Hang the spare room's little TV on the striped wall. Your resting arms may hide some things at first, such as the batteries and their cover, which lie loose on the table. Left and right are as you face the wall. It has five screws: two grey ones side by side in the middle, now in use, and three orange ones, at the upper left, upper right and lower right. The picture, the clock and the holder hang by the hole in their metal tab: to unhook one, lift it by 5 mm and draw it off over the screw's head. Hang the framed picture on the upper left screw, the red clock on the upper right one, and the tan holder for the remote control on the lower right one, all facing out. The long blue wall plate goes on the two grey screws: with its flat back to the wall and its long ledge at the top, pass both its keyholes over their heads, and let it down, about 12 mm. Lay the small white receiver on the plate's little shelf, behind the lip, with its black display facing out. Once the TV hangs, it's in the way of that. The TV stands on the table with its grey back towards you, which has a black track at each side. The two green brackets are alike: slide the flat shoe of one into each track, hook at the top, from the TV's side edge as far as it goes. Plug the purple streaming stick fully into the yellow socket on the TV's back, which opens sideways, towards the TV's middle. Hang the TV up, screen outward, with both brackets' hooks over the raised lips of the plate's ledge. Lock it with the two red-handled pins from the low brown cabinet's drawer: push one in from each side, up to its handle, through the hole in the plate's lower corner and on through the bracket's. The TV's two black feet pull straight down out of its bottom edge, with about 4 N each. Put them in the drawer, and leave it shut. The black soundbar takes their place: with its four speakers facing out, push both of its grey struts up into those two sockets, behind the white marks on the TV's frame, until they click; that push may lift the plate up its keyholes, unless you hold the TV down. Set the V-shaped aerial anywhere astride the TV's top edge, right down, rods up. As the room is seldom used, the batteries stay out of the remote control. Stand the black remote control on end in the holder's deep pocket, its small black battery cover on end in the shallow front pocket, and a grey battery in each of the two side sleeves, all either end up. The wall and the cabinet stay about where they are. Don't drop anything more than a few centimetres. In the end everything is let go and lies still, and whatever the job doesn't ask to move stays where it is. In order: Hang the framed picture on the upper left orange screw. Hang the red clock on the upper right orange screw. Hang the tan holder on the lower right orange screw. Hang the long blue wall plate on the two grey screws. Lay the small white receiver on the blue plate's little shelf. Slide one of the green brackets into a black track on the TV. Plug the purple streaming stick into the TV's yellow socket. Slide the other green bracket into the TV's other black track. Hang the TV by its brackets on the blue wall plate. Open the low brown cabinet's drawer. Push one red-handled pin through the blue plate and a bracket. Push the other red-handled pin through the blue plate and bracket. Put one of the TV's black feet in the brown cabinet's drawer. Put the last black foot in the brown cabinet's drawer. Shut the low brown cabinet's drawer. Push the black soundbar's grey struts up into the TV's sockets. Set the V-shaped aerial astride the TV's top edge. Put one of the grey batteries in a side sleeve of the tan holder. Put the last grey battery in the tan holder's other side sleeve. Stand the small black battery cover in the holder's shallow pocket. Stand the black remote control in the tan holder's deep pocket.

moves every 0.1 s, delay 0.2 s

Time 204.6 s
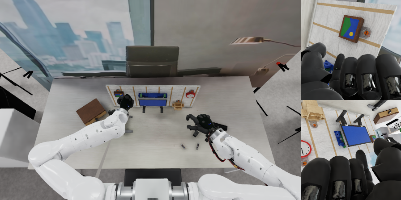C563 R551739336415552504504514401023e627677245 L458749371474590534538477590027e386697281

L467522495497507499500
L477516497498504500500
L477517497498504501500
L477521495497507500500
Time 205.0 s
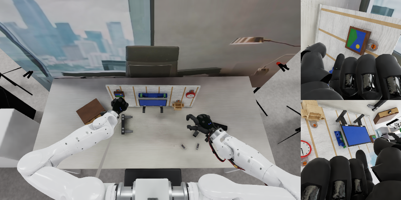C563 R551739336415552504504514401023e627677245 L449755370479592534545478587027e381695273

L467526494496506501500
L469525494497506501500
L469526494497506502500
L470528494496507502500
